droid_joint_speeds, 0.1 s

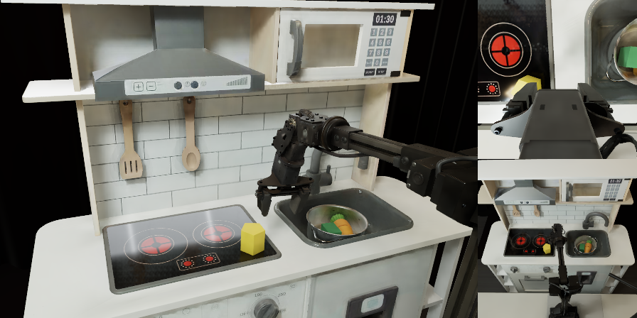R joints 2 -2 8 1 73 9, 318 14 134, 21 4 -98, -12 -99 -7, 49. Camera -192 341 462, 83 -40 -37, -43 -90 2

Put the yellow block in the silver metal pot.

[0.24, 0.06, -0.11, -0.14, 0.16, 0.31, 0.00]
